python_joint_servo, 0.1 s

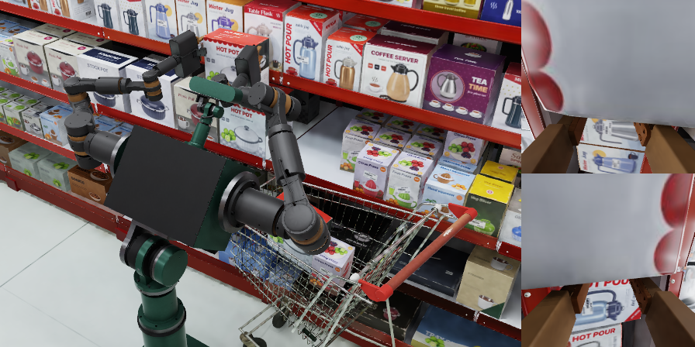R joints 75 130 -26 -46 36 64 15, 741 144 449, 96 22 18, -19 0 98, 30. L joints -47 38 -4 -122 -4 65 3, 733 376 442, 99 -7 12, 11 -1 -99, 32. Base. Head 0 30. Camera -826 -907 1237, 69 46 -56, 55 -83 0
right.servo_j([1.305, 2.261, -0.457, -0.804, 0.630, 1.110, 0.268])
right.gripper.move(0.030)
left.servo_j([-0.818, 0.657, -0.075, -2.127, -0.071, 1.140, 0.058])
left.gripper.move(0.032)
base.move(0.000, 0.000, 0.000)
head.move(0.000, 0.522)

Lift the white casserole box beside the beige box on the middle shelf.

right.servo_j([1.287, 2.285, -0.452, -0.757, 0.627, 1.099, 0.247])
left.servo_j([-0.814, 0.634, -0.079, -2.124, -0.071, 1.117, 0.062])
left.gripper.move(0.031)
